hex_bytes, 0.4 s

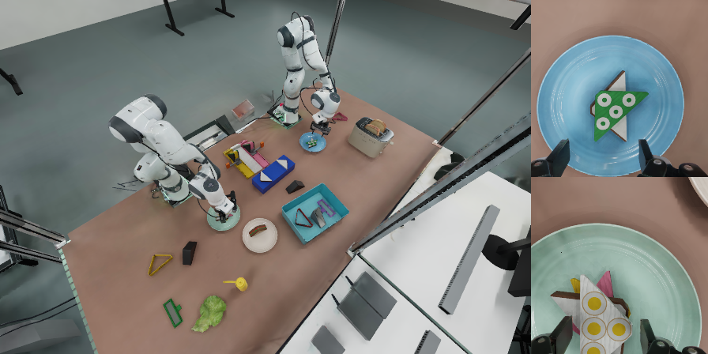R -245 1166 495, 0 100 0, 21 0 -98, 64. L 384 1105 1109, -7 99 12, -93 -11 35, 65. Camera 1204, 0 83 55, 100 0 0

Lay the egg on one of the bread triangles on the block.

7FE80279880080080065A7F780C7FB8008008003A5
